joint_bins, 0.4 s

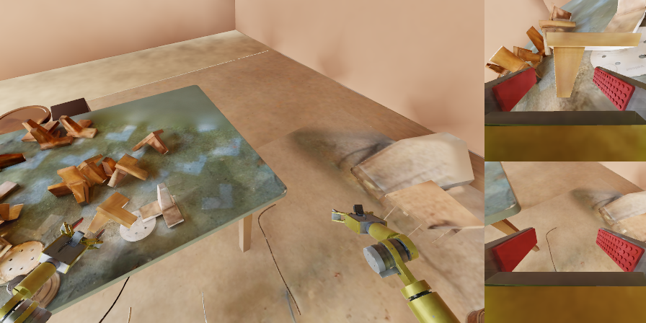R joints -102 92 -106 100 -20 -45 -158, 552 -413 105, 72 0 -69, 0 -100 1, 83. L joints -66 -77 88 -82 35 -5 -12, 500 583 89, 89 0 -47, -26 -82 -51, 82. Torso joints 402. Base. Camera 60 0 915, 69 0 -72, 0 -100 0

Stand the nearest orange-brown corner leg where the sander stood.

128 128 128 128 128 128 128 255 114 122 126 147 128 122 133 254 128 128 128 128
